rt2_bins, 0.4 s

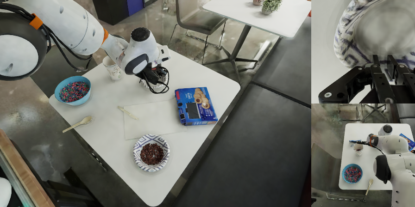R 802 -11 26, 37 5 -93, -11 99 1, 20. Camera 313 -405 650, 43 37 -82, 64 -77 -1

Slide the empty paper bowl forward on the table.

0 140 124 128 128 128 128 198
